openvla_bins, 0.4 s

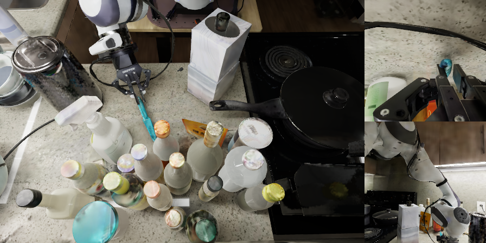R -142 -74 665, 28 88 38, 91 -37 17, 18. Camera 592, 0 -45 -90

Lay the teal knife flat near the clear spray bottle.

128 129 130 127 128 128 0
